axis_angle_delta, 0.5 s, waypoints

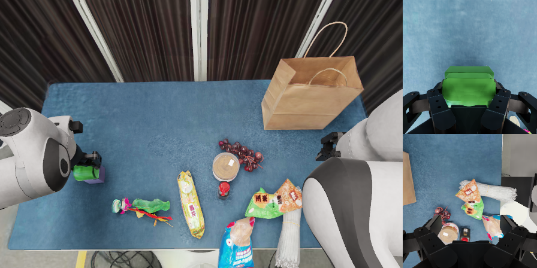R 334 -260 308, 0 -1 -100, -100 0 0, 85. L 417 358 77, 0 0 -100, 13 -99 0, 60. Camera 206 -22 857, 38 3 -92, 2 -100 -2

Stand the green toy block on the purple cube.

left position: -0.6 -0.7 0.0; rotation: -0.65 0.37 -0.66 0.6; gripper: 2.0
